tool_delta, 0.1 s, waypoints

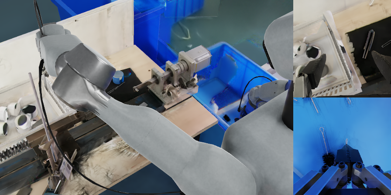R 454 1414 1094, -17 99 -2, 99 16 -5, 1. L -316 864 947, -18 88 45, 96 5 29, 74. Camera 1077, 0 72 69, 100 0 0

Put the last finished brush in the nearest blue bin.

R499499500500500500499 L500500500500500500501
